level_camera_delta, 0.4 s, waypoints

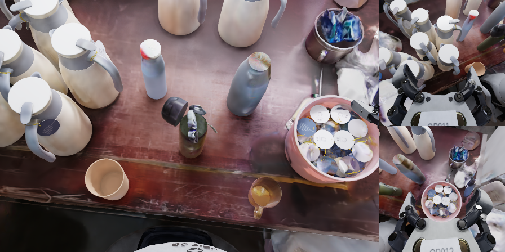R 399 559 268, -13 57 81, 99 0 15, 126. L -390 528 251, 40 59 71, 87 0 -49, 126. Camera 874, 3 94 34, 100 -3 0

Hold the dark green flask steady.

R484509497502495502500 L517505504505503498460
